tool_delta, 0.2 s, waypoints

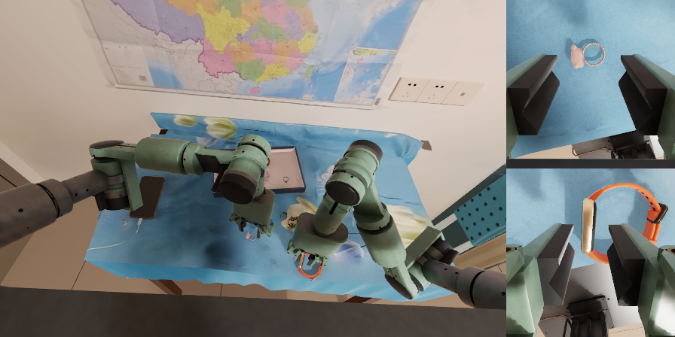R 147 638 202, 0 100 0, 95 0 -32, 22. L 8 635 277, 0 100 0, 92 0 -39, 41. Base. Head 0 52. Camera 690, 2 79 61, 100 -2 0

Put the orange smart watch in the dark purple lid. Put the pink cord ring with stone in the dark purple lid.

R504496506500500502502 L501500510500500499502 B500500500 E500500
